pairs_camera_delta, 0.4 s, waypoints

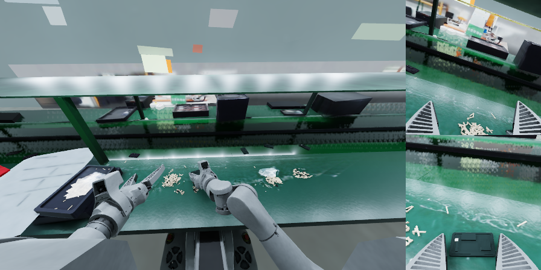R -33 224 698, -30 8 95, 93 -21 31, 77. L -230 159 503, 1 -22 98, 94 -33 -8, 119. Base. Camera 588, -1 -84 -55

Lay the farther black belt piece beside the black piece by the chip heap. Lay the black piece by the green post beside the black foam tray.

R: position x=+2 y=-2 z=-2 rotation rx=+0.0 ry=+0.2 rz=-0.2 grip=+2 | L: position x=-7 y=+3 z=+5 rotation rx=-1.0 ry=-0.3 rz=+0.5 grip=-9
